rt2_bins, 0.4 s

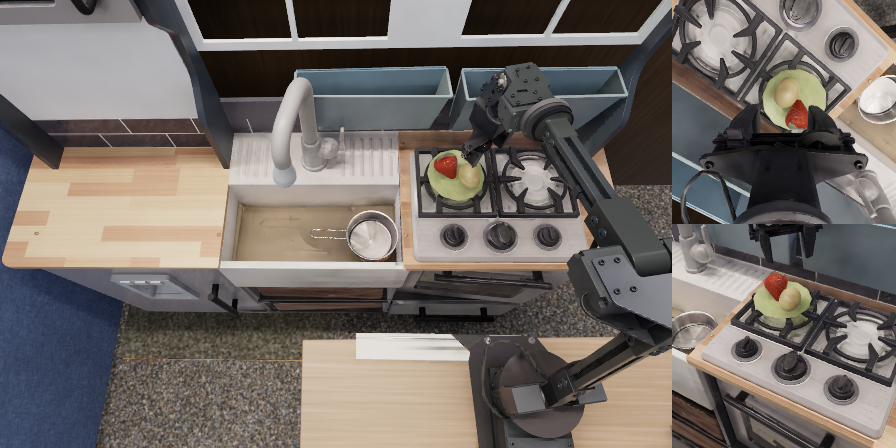R 345 48 133, 3 -5 -100, -61 79 -6, 48. Camera 0 249 700, 36 4 -93, 1 -100 -3

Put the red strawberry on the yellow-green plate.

1 128 128 128 128 128 128 31
